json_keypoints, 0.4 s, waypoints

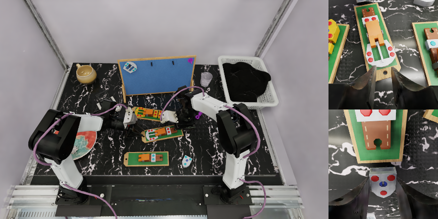R 323 -153 30, -3 19 -98, 98 18 0, 38. L 279 70 51, -6 -95 -32, -100 6 1, 22. Camera -124 -21 889, 54 -2 -84, 0 -100 2
{"right": {"points": [327.0, -176.4, 147.6, 294.7, -158.4, 29.8, 351.6, -148.1, 30.0]}, "left": {"points": [285.9, 183.9, 89.3, 257.6, 71.5, 51.7, 299.8, 69.0, 51.2]}}

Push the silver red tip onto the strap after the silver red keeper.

{"right": {"points": [326.4, -170.9, 145.4, 297.9, -148.1, 28.9, 342.4, -139.2, 28.6]}, "left": {"points": [286.9, 184.1, 90.0, 258.8, 71.8, 51.9, 300.9, 69.5, 51.2]}}
